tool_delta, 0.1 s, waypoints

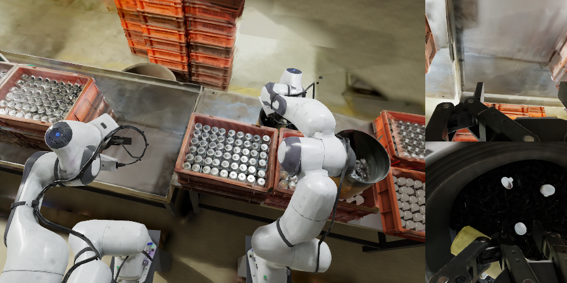R 340 1057 687, -7 97 -23, -18 21 96, 32. L -365 804 452, 4 89 46, -100 1 7, 88. Camera 1192, 1 87 49, 100 -1 0

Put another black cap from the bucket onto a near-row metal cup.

R503497486495498513499
